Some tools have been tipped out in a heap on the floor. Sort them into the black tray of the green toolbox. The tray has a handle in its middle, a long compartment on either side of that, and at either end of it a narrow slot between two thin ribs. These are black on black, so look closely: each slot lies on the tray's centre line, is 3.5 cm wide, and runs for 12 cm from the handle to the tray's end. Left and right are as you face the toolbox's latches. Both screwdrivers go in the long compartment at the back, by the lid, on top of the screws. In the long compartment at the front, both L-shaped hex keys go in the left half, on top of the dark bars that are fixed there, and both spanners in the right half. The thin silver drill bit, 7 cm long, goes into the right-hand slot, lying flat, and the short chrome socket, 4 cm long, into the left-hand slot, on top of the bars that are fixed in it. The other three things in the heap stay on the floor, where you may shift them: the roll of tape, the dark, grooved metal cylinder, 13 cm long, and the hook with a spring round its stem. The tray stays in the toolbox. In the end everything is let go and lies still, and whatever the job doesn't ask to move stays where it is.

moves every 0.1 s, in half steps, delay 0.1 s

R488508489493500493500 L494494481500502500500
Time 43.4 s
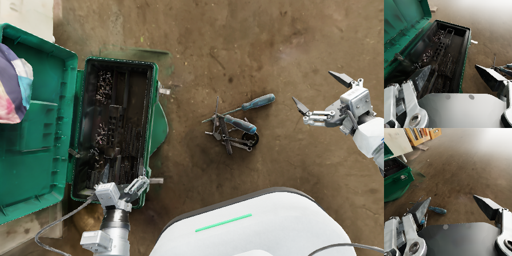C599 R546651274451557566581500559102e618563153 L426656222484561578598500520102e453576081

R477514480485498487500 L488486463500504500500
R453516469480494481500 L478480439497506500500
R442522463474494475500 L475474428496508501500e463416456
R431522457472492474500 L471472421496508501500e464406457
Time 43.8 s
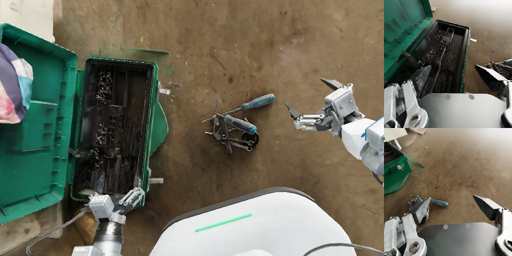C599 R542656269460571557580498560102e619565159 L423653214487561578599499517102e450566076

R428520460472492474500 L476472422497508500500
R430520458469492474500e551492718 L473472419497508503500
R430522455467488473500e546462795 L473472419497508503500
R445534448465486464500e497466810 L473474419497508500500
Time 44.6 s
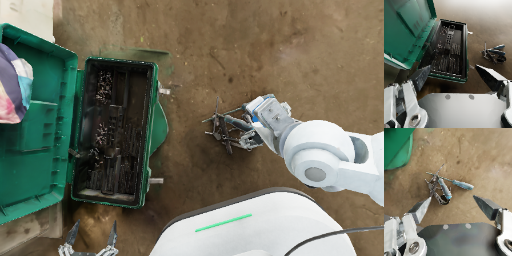C599 R517666251481596518575502567102e617569221 L414641185496563578600500505102e444532066

R477524486476486468500e388486642 L477486442496504501500
R491512511495492486500 L487492468
R504506507 L492500485e513498499
R506504500 Le513506499
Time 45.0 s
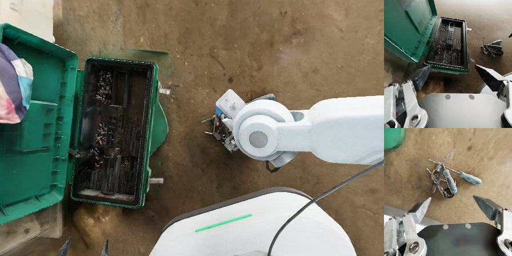C599 R511671245499600500570500572102e598568248 L410638175499564577600500502102e445523066

hold
hold
hold
R491510508503514500460
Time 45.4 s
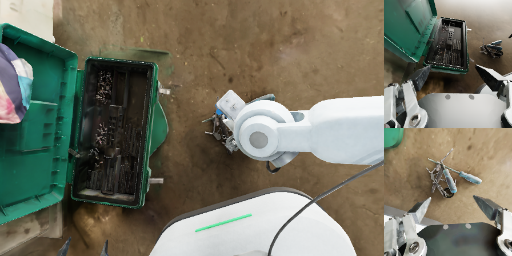C599 R511671245500600500570500572102e597568248 L410638175498564577600500502102e446523066

R478520514506526500460
R461536519508544500460e453532513
R451546526511558501460e440544511
R446552533514562501460
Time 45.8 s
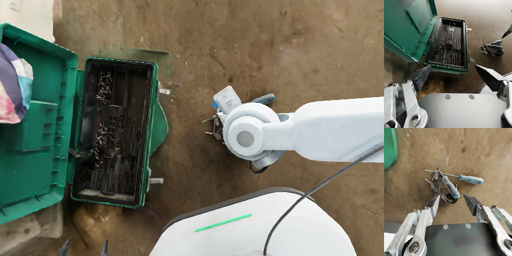C599 R506676249500600506586497552056e592573248 L410638174498564577600500502102e446523066

R445556531514564504470
R446556530512562505485
R449554530514562506495
R461542525511548506500
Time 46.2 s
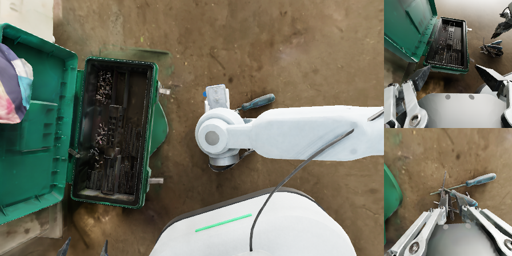C599 R494687256502599517600497508020e580585246 L410638174498564577600500502102e446523066

R472532514507534505500
R488516511504518502500
R494506503
hold
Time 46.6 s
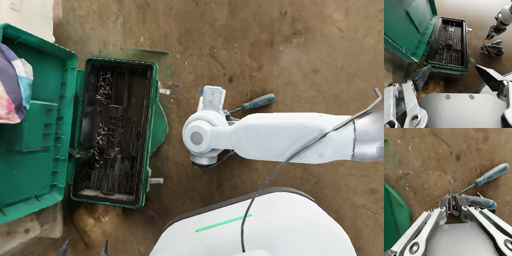C599 R489692259503598521599500487020e573591242 L410638174498564577600500502102e446523066

hold
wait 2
R499514501
R498526504
R500538506
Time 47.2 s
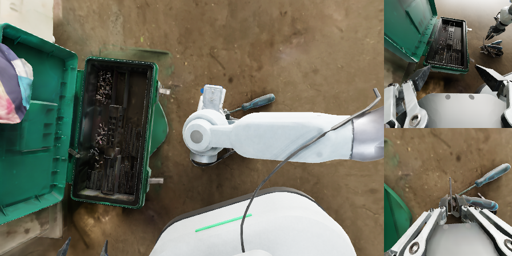C599 R489694259503598521599500486020e573592242 L410638174498564577600500502102e446523066

R501544507
R503538506
R505530506
R503520503
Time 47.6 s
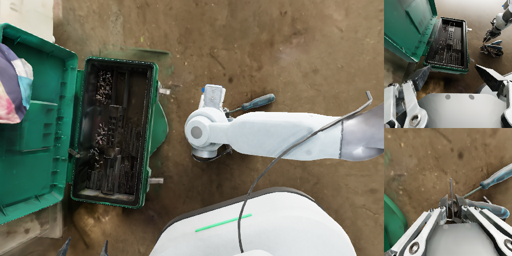C599 R489701261503598521599500486020e571593241 L410638174498564577600500502102e446523066

R503516500
R500512500
R500510500
R500506500
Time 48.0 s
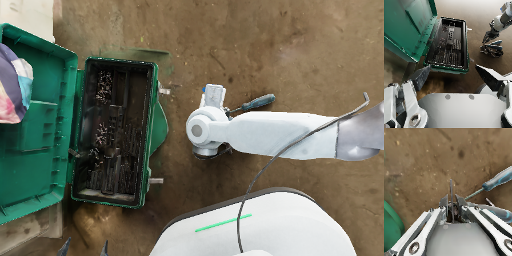C599 R489704262503598521599500486020e570594240 L410638174498564577600500502102e446523066

hold
hold
hold
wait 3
R500500500500498500481
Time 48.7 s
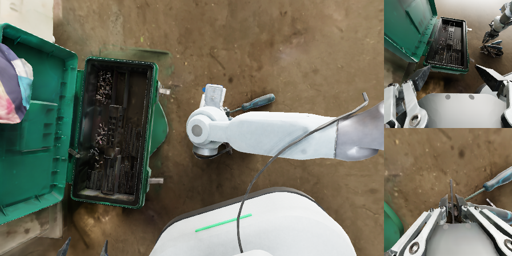C599 R489704261503598521599500486020e570594240 L410638174498564577600500502102e446523066

R500500500500498500481
R500498500500500500489
hold
hold
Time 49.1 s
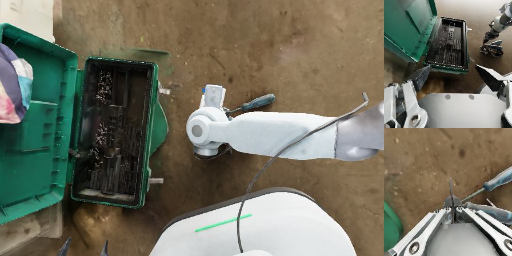C599 R489704261503598521599500487004e570594240 L410638174498564577600500502102e446523066

hold
R502488514
R504476529
R500452524
R497434508
R479426489495498507497
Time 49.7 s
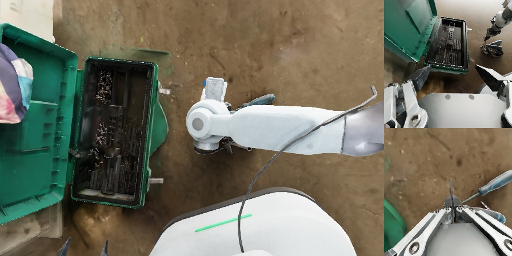C599 R490700265504598521599499487004e571592242 L410638174498564577600500502102e446523066

R467424481494498511497
R451420469491498514497
R437418457488498516497
R445432463489498515497
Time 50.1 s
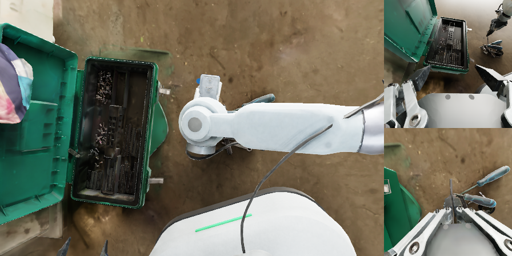C599 R483683260497599515599505488004e574589245 L410638174498564577600500502102e446523066

R459448472492498512497
R479474486495498507497
R492490497e499490511
Re501492510
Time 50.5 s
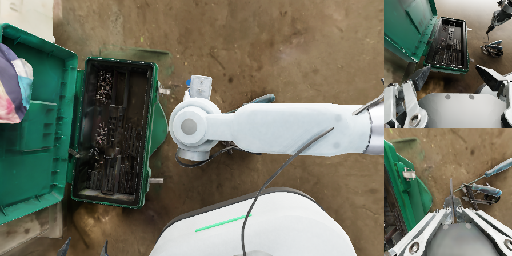C599 R476675255489599510599512488004e574588245 L410638174498564577600500502102e446523066

hold
hold
hold
R481488488500500503497
R462476475498500504497
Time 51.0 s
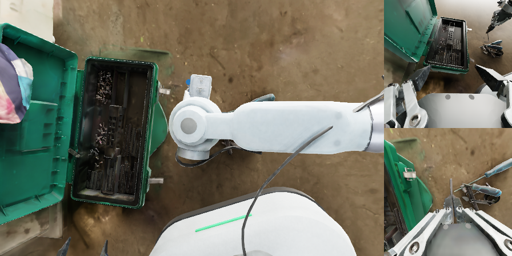C599 R476674255489599510599512488004e573588246 L410638174498564577600500502102e446523066

R427460452497498508497
R408450443498500513497
R393450432496498514497e429508513
R392456431496498514497e419504514
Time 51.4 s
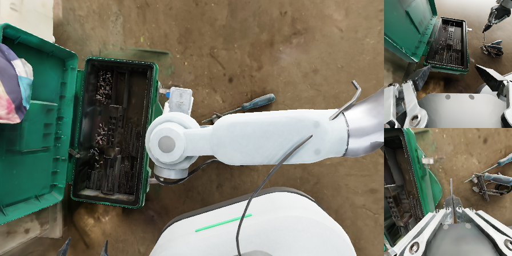C599 R461667245483598508598518488004e564590246 L410638174498564577600500502102e446523066

R389466431496498514497
R390476429497498511497
R394488434497498511497
R398498435495498510497e413502490
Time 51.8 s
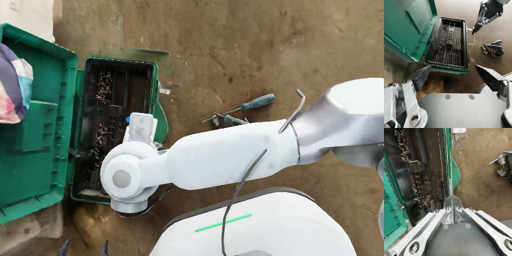C599 R438660231473596505596527489004e547593246 L410638174498564577600500502102e446523066

R427534458e435500491
R451560482501500501497
R482570498
R493562498
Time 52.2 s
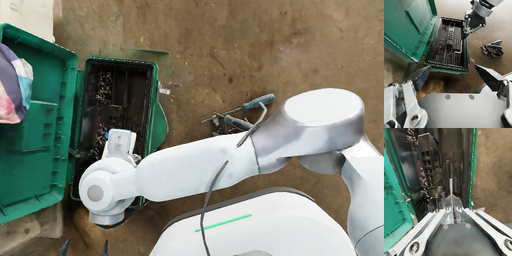C599 R424664224469595504594531488004e535594243 L410638174498564577600500502102e446523066

R496546501
R496538501
R496522498
R499508499
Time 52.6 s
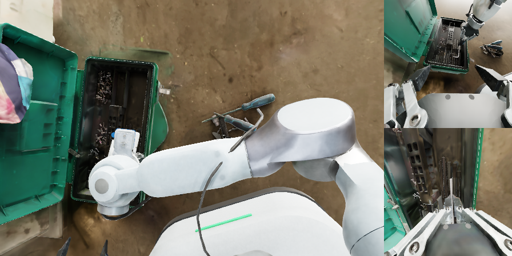C599 R423675223470595504594531488004e534596240 L410638174498564577600500502102e446523066

Re498494507
hold
hold
hold
